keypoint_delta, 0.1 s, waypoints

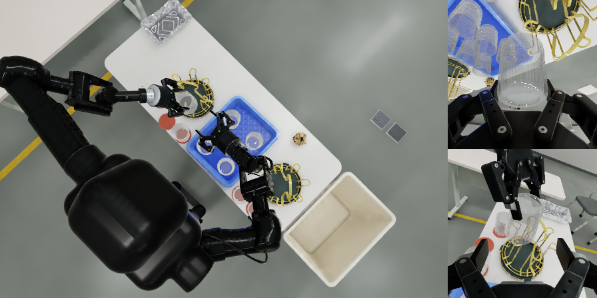R -71 1047 246, -65 37 67, 60 -29 75, 86. L -146 1081 334, 56 82 15, -21 -4 98, 68. Camera 1388, 0 99 13, 100 0 0

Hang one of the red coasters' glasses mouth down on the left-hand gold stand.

R499500499499503499504498505 L501512503481509493492504523
